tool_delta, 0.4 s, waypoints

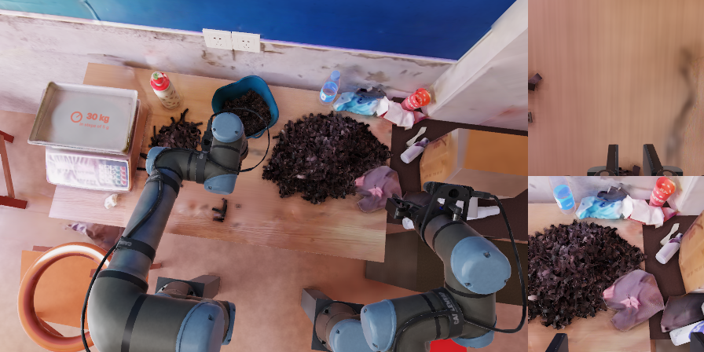R 350 829 118, 7 87 48, 99 0 -13, 87. L -83 1124 292, 0 100 0, 10 0 99, 21. Camera 1254, 0 98 21, 100 0 0

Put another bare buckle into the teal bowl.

L495363572500500496501
